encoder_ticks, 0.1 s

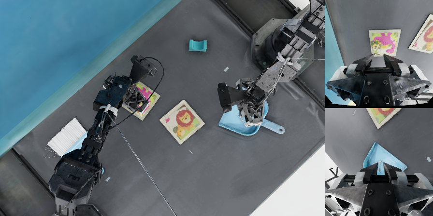R joints 13 -10 57 2 25 46, -57 -203 51, -6 30 -95, 81 -54 -22, 16. L joints 28 32 -5 -1 64 16, 221 46 43, -1 0 -100, -98 -21 1, 33. Camera -37 123 1396, 12 -10 -99, -67 -74 0
2192,1931,2701,2066,2335,2570,16,2367,2408,1987,2042,2773,2235,33

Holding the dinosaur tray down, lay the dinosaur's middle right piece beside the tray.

2121,1930,2720,2053,2249,2535,11,2367,2408,1987,2042,2773,2235,34
